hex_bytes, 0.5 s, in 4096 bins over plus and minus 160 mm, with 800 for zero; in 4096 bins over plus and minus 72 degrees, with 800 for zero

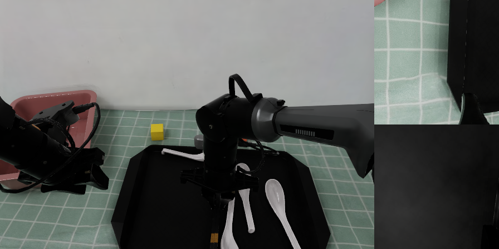R 58 489 316, 2 100 -2, 99 -3 -17, 10. L -168 382 284, 37 90 22, 93 -37 -3, 39. Camera 529, -1 66 75, 100 1 0

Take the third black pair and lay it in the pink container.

8057FE7F3800800800FFF8008008008008008009B7
